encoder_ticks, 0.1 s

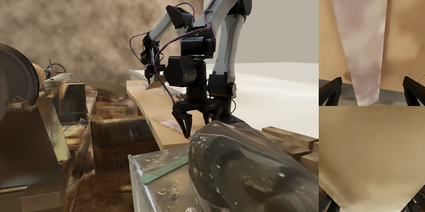R joints -58 100 66 -80 -15 34, 148 -300 108, 2 46 -89, -100 8 2, 75. L joints 37 76 34 -47 -6 109, 136 267 44, -5 9 -99, -95 -30 2, 79. Camera 356 782 263, -19 -95 -25, -98 20 -1
1389,3183,2804,1141,1877,2433,75,2464,2916,2431,1517,1980,3290,79

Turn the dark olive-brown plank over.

1389,3183,2804,1141,1877,2433,34,2417,2829,2468,1390,2037,3282,80
